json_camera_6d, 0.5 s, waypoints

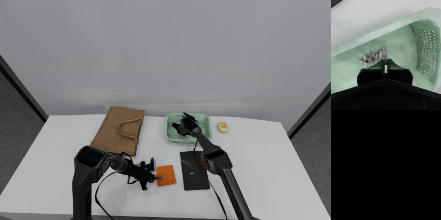R 99 145 1125, -10 38 92, -89 -45 9, 4. L -72 369 951, 53 50 69, -14 -75 65, 12. Camera 989, -2 -67 -74
{"right": {"position": [0.099, 0.145, 1.125], "rotation": [-0.448, 0.806, -0.386, -0.888, -0.452, 0.088], "gripper": 0.004}, "left": {"position": [-0.072, 0.369, 0.951], "rotation": [-0.839, 0.437, 0.325, -0.141, -0.751, 0.645], "gripper": 0.012}}

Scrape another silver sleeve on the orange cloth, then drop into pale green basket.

{"right": {"position": [0.106, 0.141, 1.131], "rotation": [-0.448, 0.813, -0.370, -0.888, -0.453, 0.079], "gripper": 0.000}, "left": {"position": [-0.072, 0.369, 0.951], "rotation": [-0.839, 0.437, 0.325, -0.141, -0.751, 0.645], "gripper": 0.000}}
